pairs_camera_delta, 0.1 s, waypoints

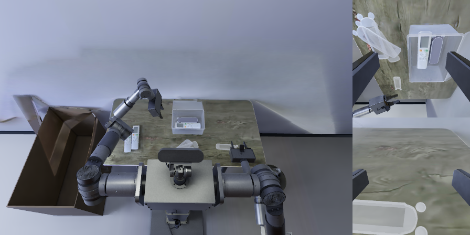R 441 184 1395, 2 -61 79, 100 2 -1, 80. L -95 -31 1283, 29 52 81, 4 -85 53, 61. Camera 1370, 1 -52 -86

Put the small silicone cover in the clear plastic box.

R: position x=+0 y=-2 z=-2 rotation rx=+0.1 ry=+0.0 rz=+0.0 | L: position x=-8 y=-5 z=-4 rotation rx=+0.6 ry=-0.3 rz=-0.9
